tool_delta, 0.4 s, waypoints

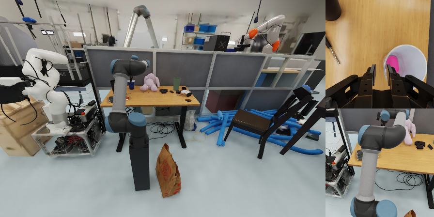R -392 403 1404, -28 95 13, -18 -18 97, 21. Camera 1245, 2 49 87, 100 -4 0

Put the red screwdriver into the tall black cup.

R502388522534508454499
